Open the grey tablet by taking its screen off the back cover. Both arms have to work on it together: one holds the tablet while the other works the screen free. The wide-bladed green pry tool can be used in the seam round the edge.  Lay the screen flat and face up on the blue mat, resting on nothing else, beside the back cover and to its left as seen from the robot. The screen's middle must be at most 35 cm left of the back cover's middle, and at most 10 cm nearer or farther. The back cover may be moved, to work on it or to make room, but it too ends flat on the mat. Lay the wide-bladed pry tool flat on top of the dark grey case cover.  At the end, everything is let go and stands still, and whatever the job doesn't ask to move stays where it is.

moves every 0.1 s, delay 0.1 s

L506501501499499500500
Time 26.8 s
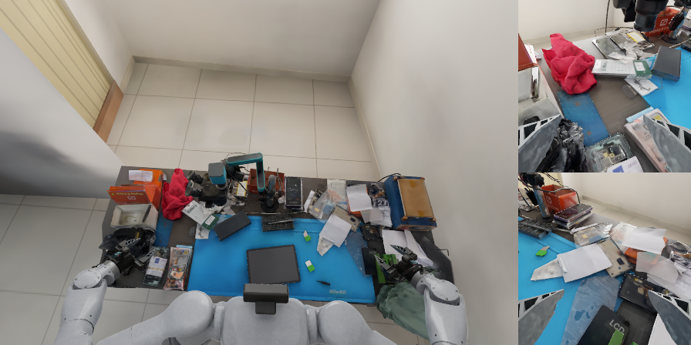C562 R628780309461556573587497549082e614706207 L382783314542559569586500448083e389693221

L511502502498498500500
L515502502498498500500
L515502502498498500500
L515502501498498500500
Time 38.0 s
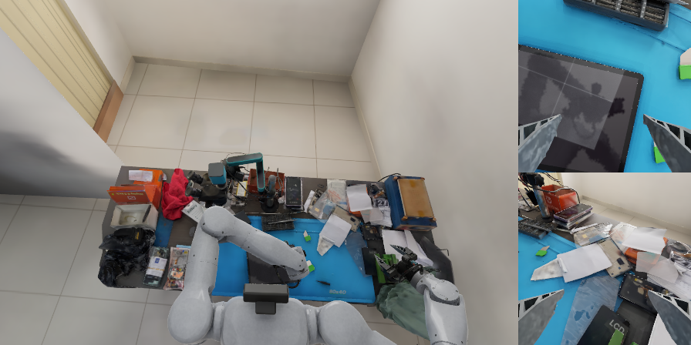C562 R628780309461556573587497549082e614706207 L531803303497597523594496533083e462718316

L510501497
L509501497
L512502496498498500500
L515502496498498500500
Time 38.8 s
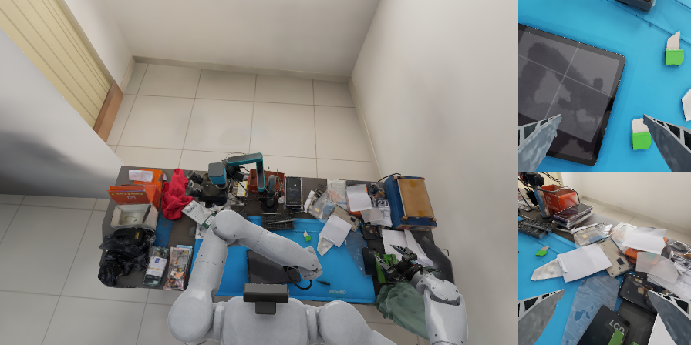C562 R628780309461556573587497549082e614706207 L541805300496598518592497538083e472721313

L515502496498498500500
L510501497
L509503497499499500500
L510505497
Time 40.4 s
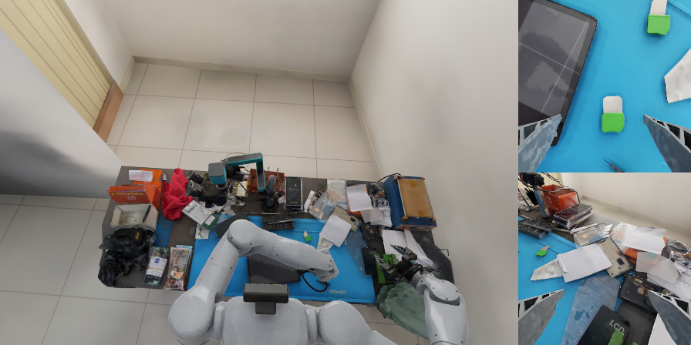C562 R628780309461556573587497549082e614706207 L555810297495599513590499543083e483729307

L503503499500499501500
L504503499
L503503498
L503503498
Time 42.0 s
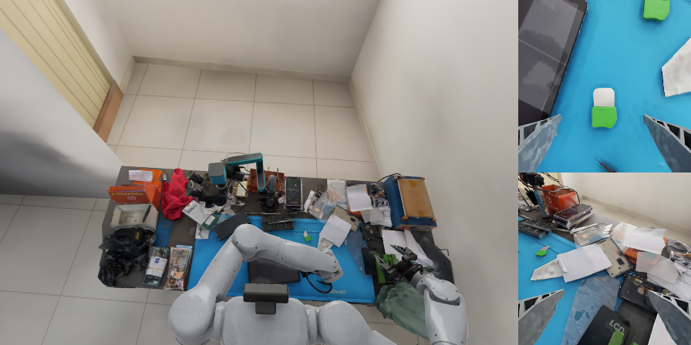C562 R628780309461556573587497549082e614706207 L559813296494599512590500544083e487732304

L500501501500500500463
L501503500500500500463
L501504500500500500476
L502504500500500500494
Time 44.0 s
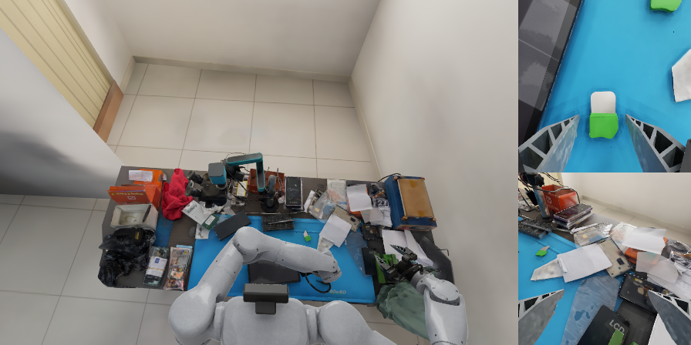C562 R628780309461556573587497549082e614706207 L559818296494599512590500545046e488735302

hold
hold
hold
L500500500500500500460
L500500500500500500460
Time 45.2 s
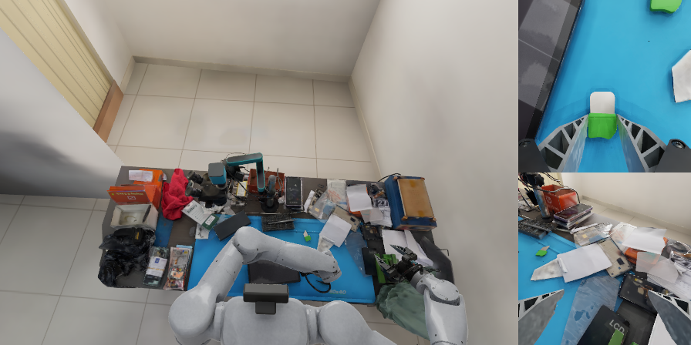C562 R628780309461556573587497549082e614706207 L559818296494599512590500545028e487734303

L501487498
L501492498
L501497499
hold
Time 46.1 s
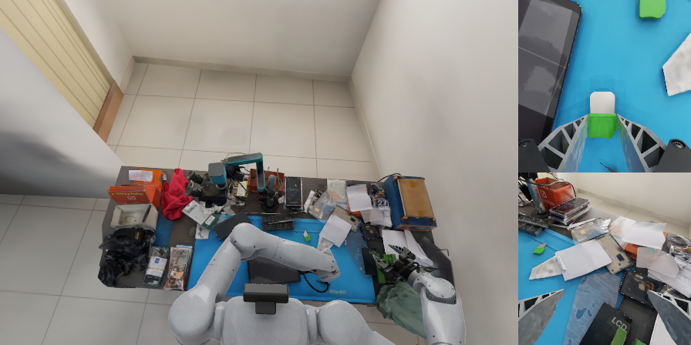C562 R626781309465561571589498546082e613704205 L557814297495599513594500535028e485731305

R490503498493504496500 L488497509501512500490
R490503498493503496500 L488497508501511500490
R490503498494503497500 L488498509500512500490
R490504499493504496500 L488498510500513499490
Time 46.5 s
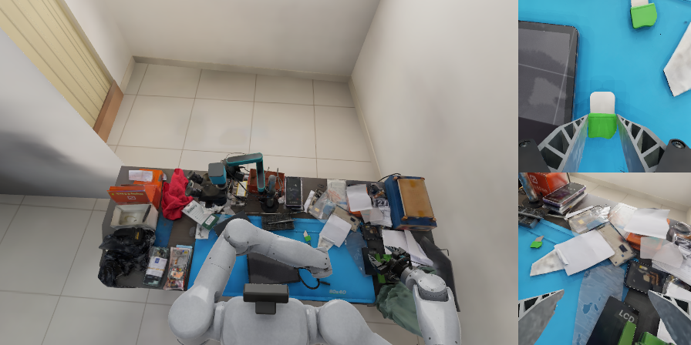C562 R623782309472569567591498541082e612702203 L553812299497599513598500518028e480729309

R490504499493503496500 L488498509501512500490
R489503499494503497500 L487498509501512500490
R490504498493504496500 L488499509500513500490
R489503499494503497500 L488499510500511500490
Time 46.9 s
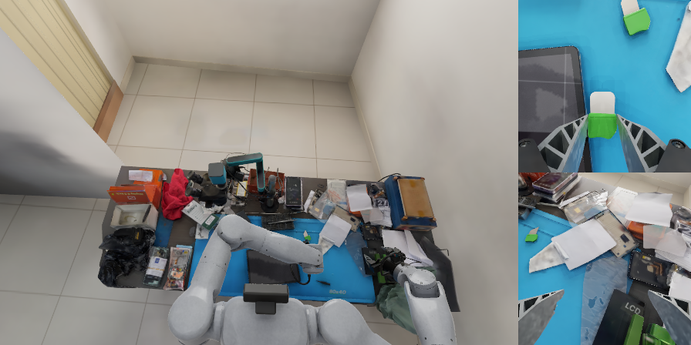C562 R619784308480577561593497536082e611700203 L548812302500599513600500499028e474727311

R488502500494503497500 L488499509501511500490
R489503499493504497500 L487500509501513500490
R488502500494503497500 L488500509501512500490
R489503500494503497500 L488500509500512500490
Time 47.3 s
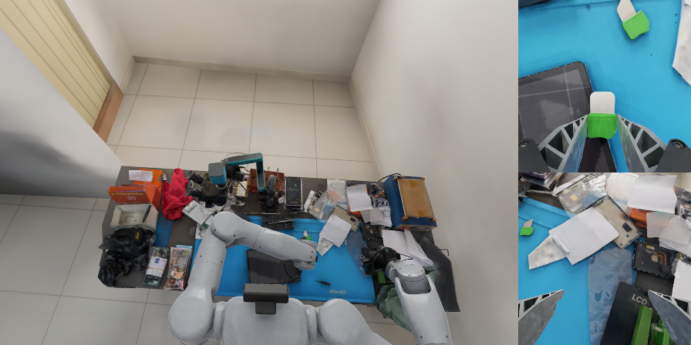C562 R616786308487583554595496530082e612699203 L544812305503599513598500481028e468724314

R488503500494503497500 L488500509500513500490
R488503501494503497500 L488500509501511500490
R488502501494503497500 L488499509501511500490
R487502501494503497500 L487499509500513500490
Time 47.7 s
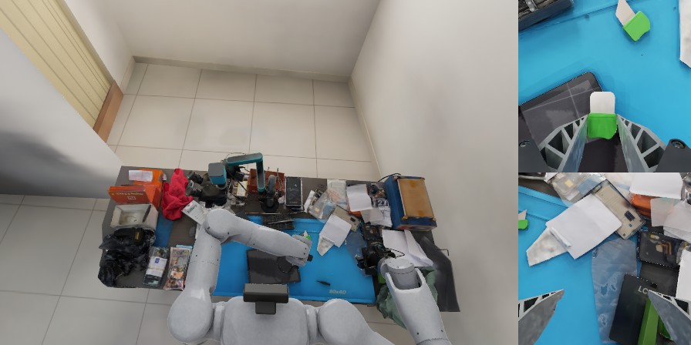C562 R612788307494589546597494525082e613700206 L540812308505599512593499463028e463721315

R488502502494502497500 L488500509500512500490
R487502502494502497500 L488500509501511500490
R487502502494503496500 L487500509501513500490
R487503501495503497500e508496518 L487500509500512500490
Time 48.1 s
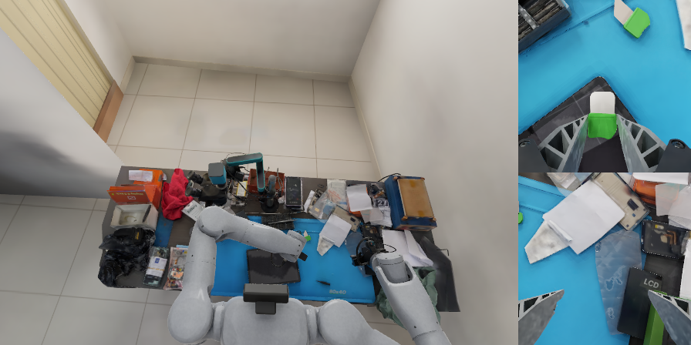C562 R609789307501593537597491520082e616702210 L535812311508599511585499447028e458718316

R487503501494503497500e509493521 L487500509500511501490
R488505498492503496500 L487499509501512500490
R487504500493501497500 L488499508501511500490
R488503501494502497500 L487500508500512500490
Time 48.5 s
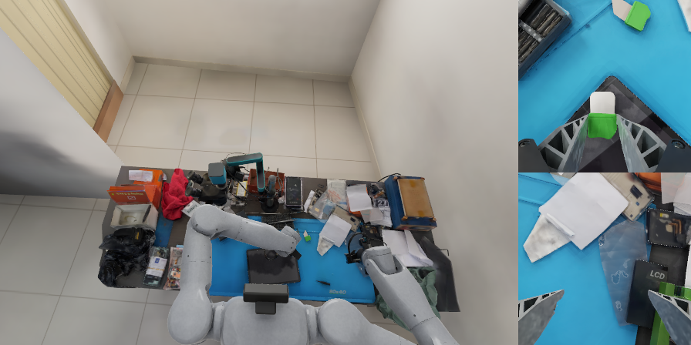C562 R605790306507596527598488515082e619701218 L531811315510599510574499432028e453715317

R488503501494503497500e507498526 L488500509500513500490
R487503502494502497500e506497526 L487500509501511501490
R488505499493502497500 L488500508501511500490
R488505499493503497500 L487500508500513500490
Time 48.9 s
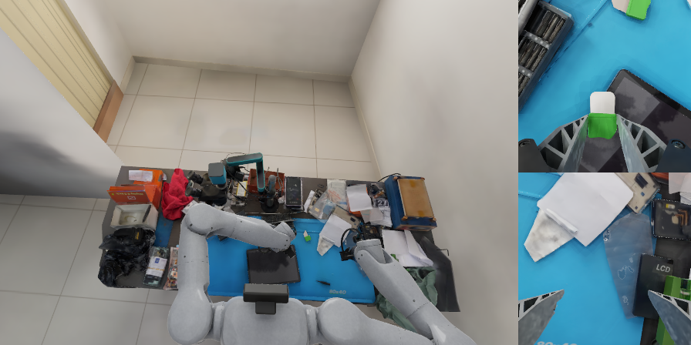C562 R601791306513597518598485511082e622702227 L526811318512599508560500420028e449712317

R489504500494502497500 L487500508500511501490e493488500
R489504501494502497500 L489499508500510500490e496486500
R491504501494503497500 L489499509501510500490
R491503502495502498500 L488500508501509501490
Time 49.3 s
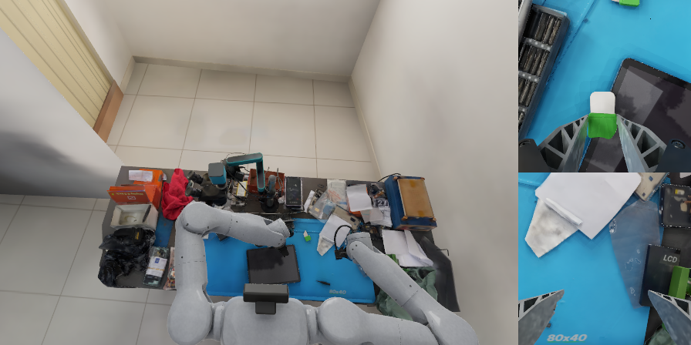C562 R597793305518598508598481508082e624705236 L522811320513599506545499411028e446709317

R492503501496502498500 L491500506500508501490
R493502501496502498500 L492500506500507500490e503484500
R493502501496502498500 L492500506500506500490e505480500
R494502501497502498500 L491499507501507501490
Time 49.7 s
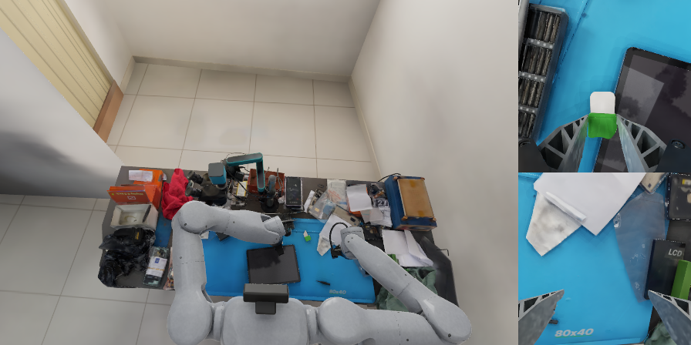C562 R595794305521598500598479506082e624707244 L519811322514599504535498406028e444705316

R494502501497501499500 L494500506501506501490
R495502500497501499500 L494500505501505500490
R496502501 L495500505501504500490e506485500
R496501501499501499500 L495500503500503500490e509483500
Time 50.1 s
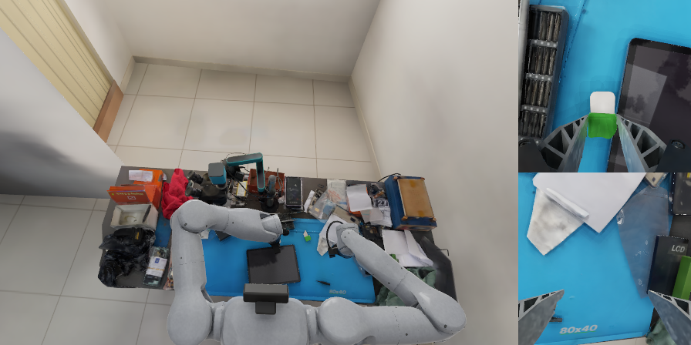C562 R593794305523597496597477505082e624709248 L517811323514599503527499404028e445702316

R497501500498502499500 L495499504501504501490
R497502500 L496500505501504501490
R497501501498501499500 L497500503500503500490
R497501500497501499500 L496500503500503500490
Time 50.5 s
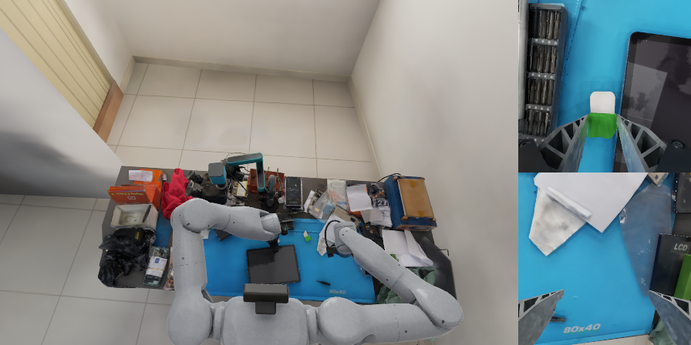C562 R592795305524597493597476503082e623710251 L516811324514599503522500402028e447697316

R496501501498501499500 L495500504500504500490e506489499
R497501500498501499500 L496500504500504500490e508488499
R497502500498501499500 L495499505501504501490
R497502500498502499500 L496500504501503501490
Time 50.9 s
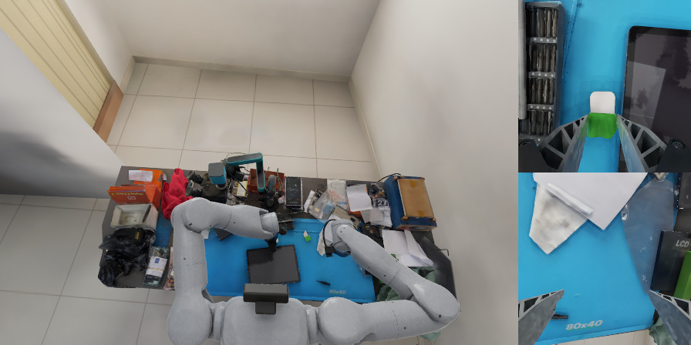C562 R590795305526596490597475503082e623711254 L514811325514599501516499401028e448694316

R497500501 L496500504501503500490
R497499503499501499500 L497500503500504500490
R498500502 L497500503
R499498503 L499500503
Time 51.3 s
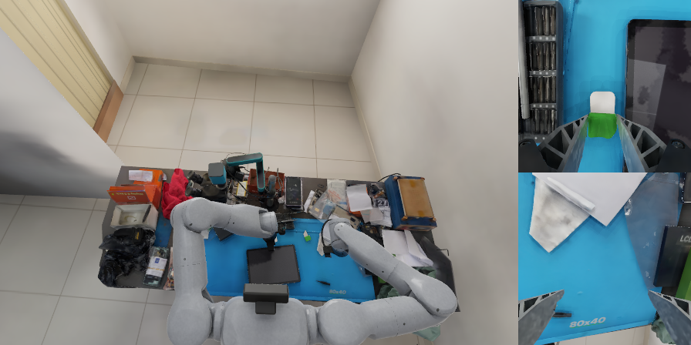C562 R589796305526596486596474502082e622710258 L513811326514599501512499401028e448693316

hold
hold
hold
hold
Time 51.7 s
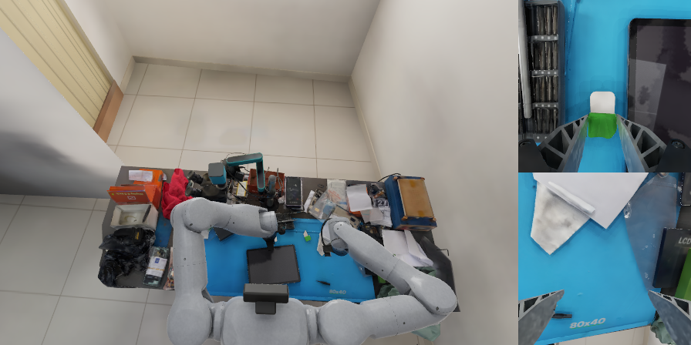C562 R589796305527595487596473502082e622710259 L513811326514599501511499401028e448693316

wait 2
R494502499e499500505
R478507498499499502500e496502515
R456513495497498506500e491505528
R436519488496497508500e485508540
R423522480495496508500e478511548
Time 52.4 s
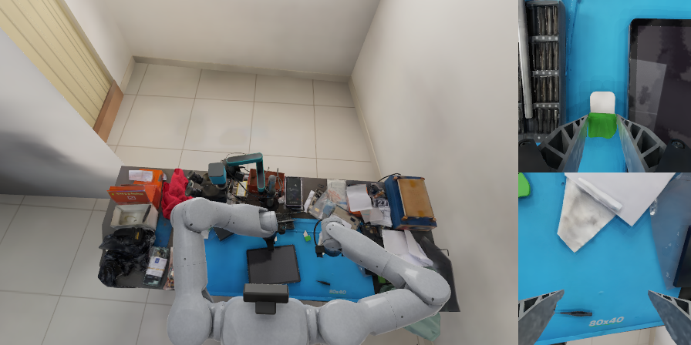C562 R577799304522596485598478501082e619711266 L513811326514599501511499401028e448693316

R416521471494495509500e470513553
R415520463494495509500e464514553
R421518457495495508500e458514550
R428515452495494507500e455514545
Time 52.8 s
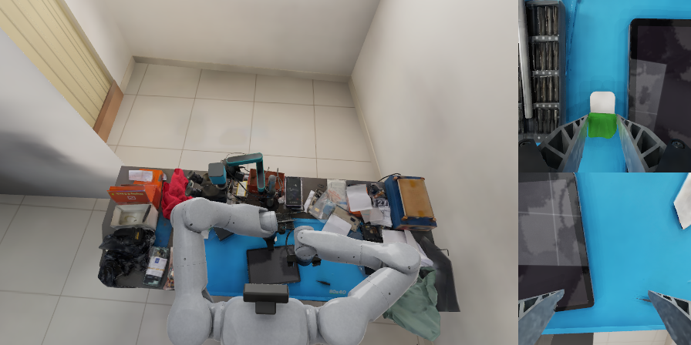C562 R545807293510597479599490504082e608716286 L513811326514599501511499401028e448693316

R439511453496494506500e455513537
R451508457497495505500e459511529
R466505465497496504500e468508520
R480503478498497502500e480505511
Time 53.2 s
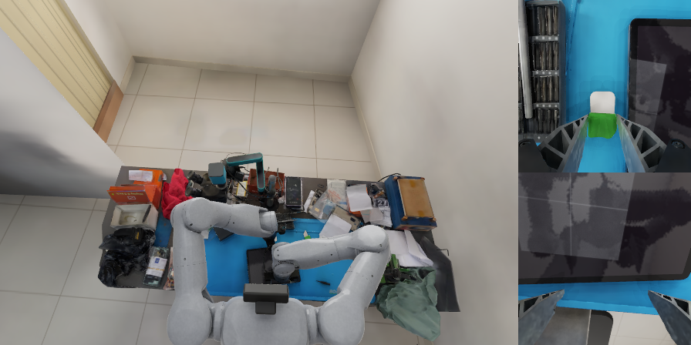C562 R522812277504597475600499509082e593721300 L513811326514599501511499401028e448693316

R492501491e491503504
R497500497
R499500499
hold
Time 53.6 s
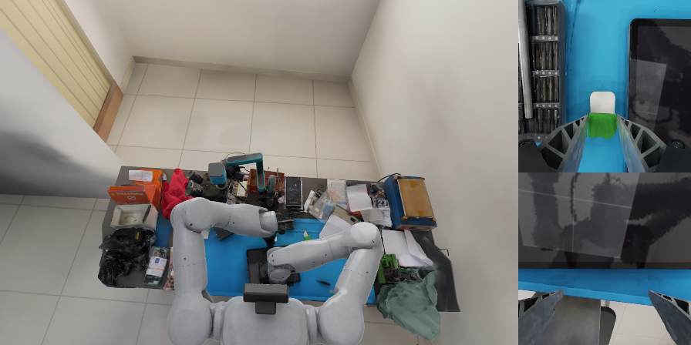C562 R518812273503597474599500511082e589722303 L513811326514599501511499401028e448693316

hold
R499502499 L499501499
R499503500 L499502499
R499504501 L499503498
R499505502 L499503498
R499505501e502508497 L499503497
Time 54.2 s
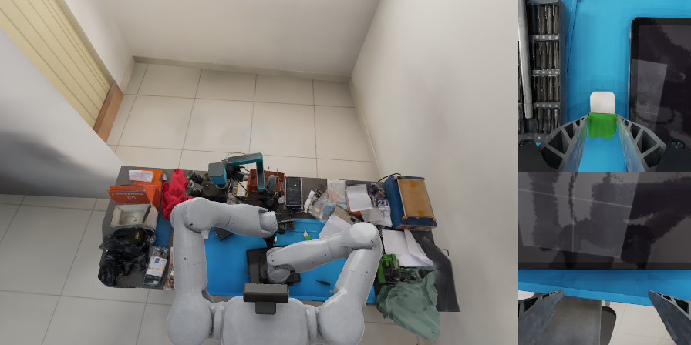C562 R518813273503596474599500511082e588723303 L513812326514599501511500401028e448694316

R499505501e502509496 L499504497
R498504500 L499504496
R499504501 L499504496
R499504502 L499504496
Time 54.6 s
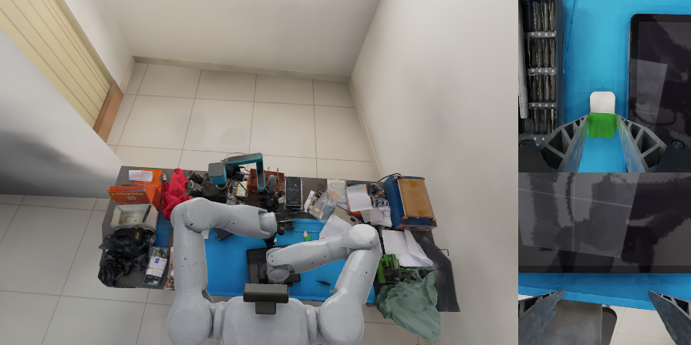C562 R518815273503596474599500511082e588725302 L512813326514599501511500401028e448694316

R499503502 L499503497
R499503501 L499503497
R500503500 L499504497
R500504500 L499505496
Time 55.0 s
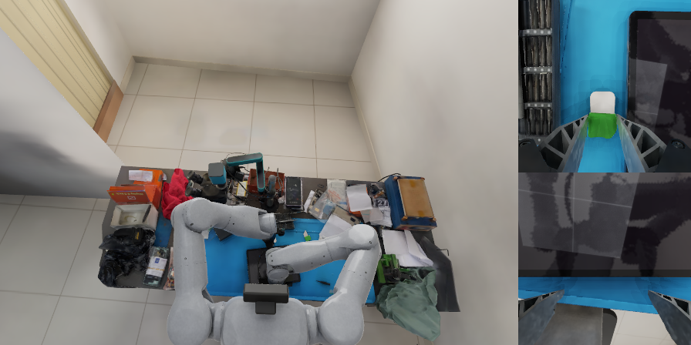C562 R518816273503596474599500511082e588725302 L512814325514599501511500401028e448695316

R500504501 L499504496
R500504501 L500503497
R499504501 L500501498
R499504500e502506497
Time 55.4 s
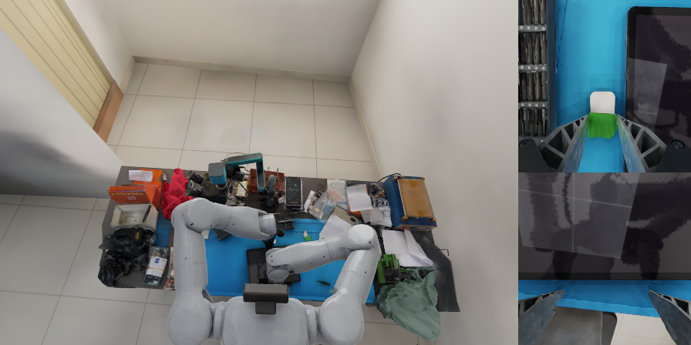C562 R518817273503596474599500511082e588726302 L512815325514599501511499401028e448696316

R500504501e502506497
R500503500
R500503502
R500504502
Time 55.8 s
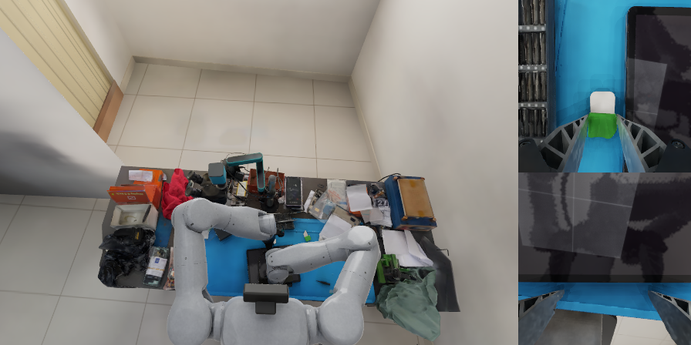C562 R518818273503596474599500511082e588728301 L512815325514599501511500401028e448696316

R500504501
R500500500
hold
R500499500
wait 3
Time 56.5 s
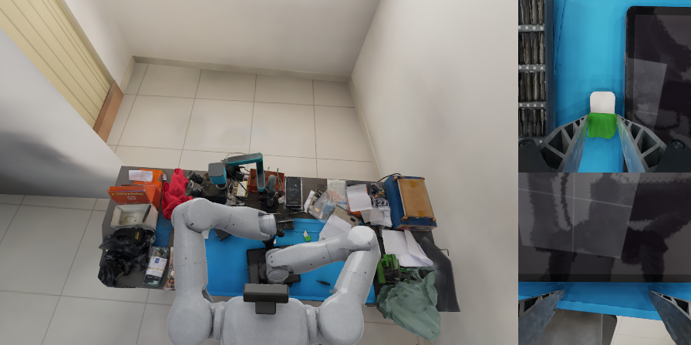C562 R518818273503596474599500511083e588728301 L512815324514599501511499401028e448696316

hold
R500499506 L502504499
R499497510 L503509498
R499498509 L503507497
R499499506 L501503496
R504500506500494500500 L496500497501494500490
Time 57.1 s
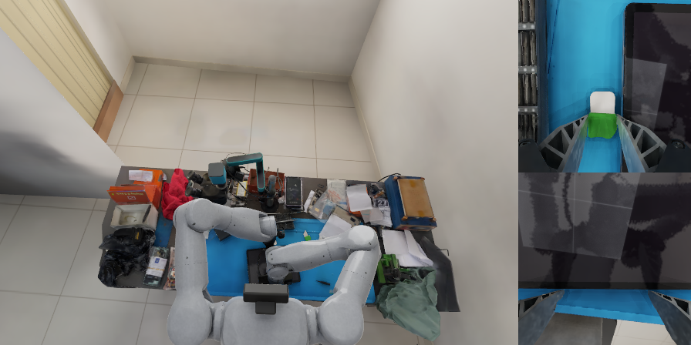C562 R517817276503597474599500511083e588727301 L512817324514599501511500401028e449698316

R508500509500488500500 L491500497500489500490
R510501510501487500500 L488500498499487500490
R509501511501487500500 L487500498499486500490
R509501511501486500500 L487500496499486500490
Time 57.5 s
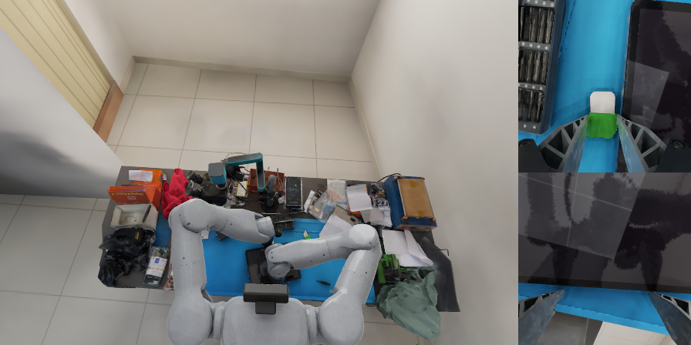C562 R520817277506596474596501527083e588725302 L509817324513599505527501404028e445698316

R509501512501486500500 L488501496499487500490
R508501512501487500500 L489501494499487500490
R507501513501487500500 L488501493499487499490
R507501512502486500500e493488506 L489500491499487499490
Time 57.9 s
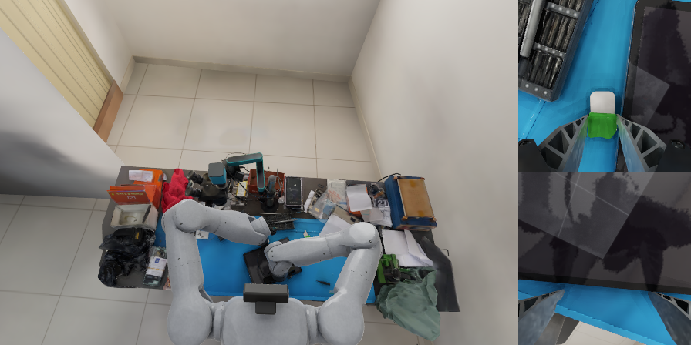C562 R524817280511596475589501546083e588722303 L503817324512599508546501411028e439699315

R507501513502486500500e493487507 L489501490499486500490
R507500513501486500500 L491501488498487500490
R507500512501487500500 L492501487498487499490
R507500512503487500500 L493500485499487499490
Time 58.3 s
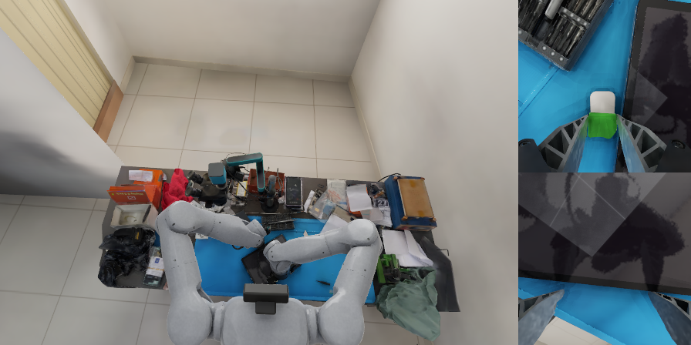C562 R527817283516596478578502563083e586718305 L498817322510599510563502423028e434700314

R507500511503486501500 L494500483498487499490
R507500509503486503500 L496501483498487499490
R508500511503486503500 L498501483498487499490
R508500511503487503500e506490498 L499500481498487499490
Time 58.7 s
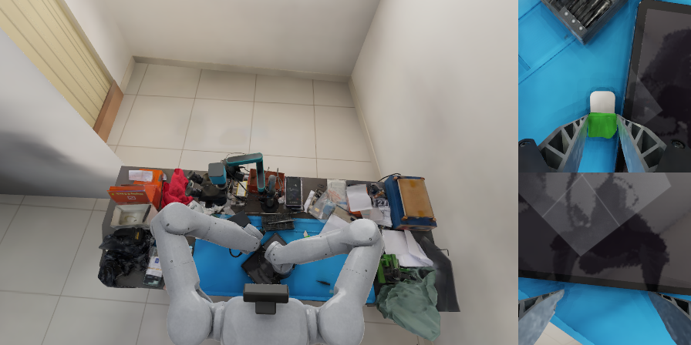C562 R531817286518597484563501578083e588717304 L495817319508599512578502437028e430701313

R507500512503487503500e504487499 L500500482498487499490
R508499513503486503500 L502500481498488498490
R508499513503486503500 L504500482499488498490
R507499512502487504500e507487497 L505500481499487498490
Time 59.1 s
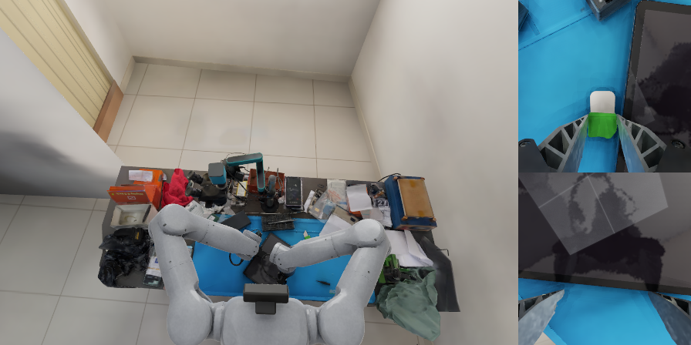C562 R534817290516598491546501589083e591714303 L492817314505599514589502454028e428704312

R507500510502487504500e505484498 L507500482498487498490
R508499513503486503500 L509500481498488498490
R508498512502487503500 L510499482499488498490
R508499511501487504500e503480498 L512499483499488498490e502516500
